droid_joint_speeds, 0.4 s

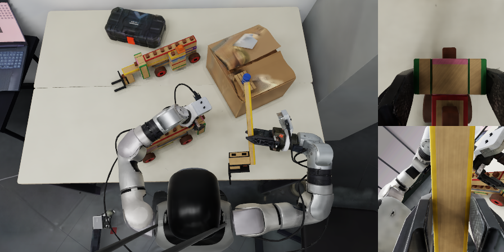R joints -18 -81 -14 4 88 62 75, 238 -174 269, 19 98 -2, 70 -15 -69, 31. L joints -95 29 -61 20 -65 70 -19, 351 -26 113, 22 -45 -86, -90 -43 0, 63. Camera 14 3 1034, 32 0 -95, -2 -100 -1

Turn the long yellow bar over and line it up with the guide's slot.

[0.20, -0.04, -0.18, -0.14, -0.14, -0.06, 0.02, 1.00, 0.00, 0.00, 0.00, 0.00, 0.00, 0.00, 0.00, 0.72]
